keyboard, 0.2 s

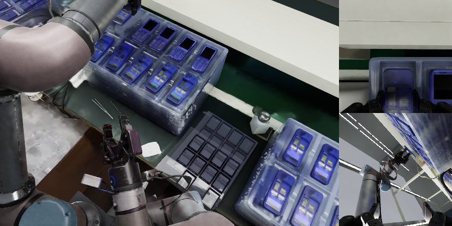R -144 533 257, -24 -26 94, -68 73 3, 77. L -162 607 779, 2 100 4, 83 0 -56, 52. Camera 834, 0 88 47, 100 0 0

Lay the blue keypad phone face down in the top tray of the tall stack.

R> x1 L> x40
